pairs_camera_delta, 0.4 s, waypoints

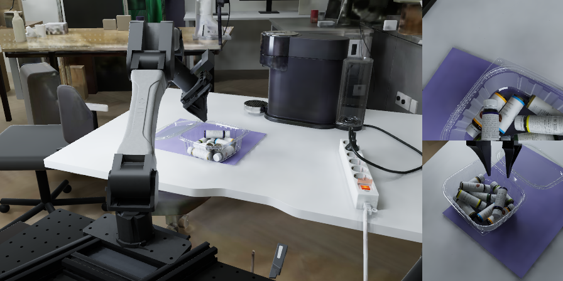R -23 -75 1188, 71 61 36, 0 51 -86, 42. Camera 500, 0 -92 -39

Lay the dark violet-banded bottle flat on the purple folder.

position x=+15 y=+24 z=+18 rotation rx=-0.4 ry=-0.4 rz=-0.4 grip=-1
